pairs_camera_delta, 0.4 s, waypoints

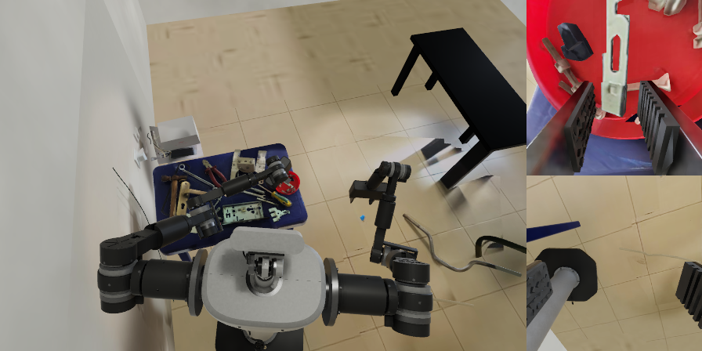R 444 114 1461, -4 50 87, 100 8 0, 80. L 91 17 1565, 19 27 94, -60 79 -11, 28. Camera 1401, 2 -49 -87

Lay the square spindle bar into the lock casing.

R: position x=+2 y=-2 z=+0 | L: position x=+0 y=-4 z=-9 rotation rx=-0.1 ry=+0.0 rz=-0.1 grip=-1
